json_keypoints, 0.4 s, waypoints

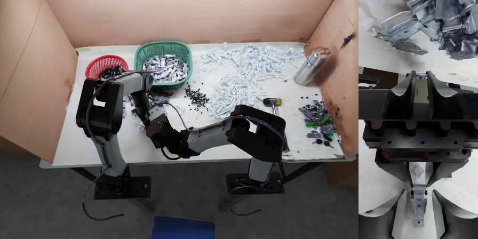R 204 113 42, 67 45 -59, 55 -83 0, 39. L 227 127 36, -24 -15 -96, 56 -83 -1, 18. Camera -170 23 858, 47 0 -88, -3 -100 -2
{"right": {"points": [123.1, 59.4, 112.4, 187.6, 137.5, 41.6, 220.3, 88.5, 41.9]}, "left": {"points": [255.8, 145.3, 150.6, 237.4, 111.5, 35.3, 215.9, 143.3, 35.8]}}

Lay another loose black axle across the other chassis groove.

{"right": {"points": [146.1, 26.4, 144.4, 194.5, 114.3, 72.1, 236.5, 71.8, 73.3]}, "left": {"points": [255.8, 145.3, 150.6, 233.2, 117.7, 35.4, 220.1, 137.1, 35.7]}}
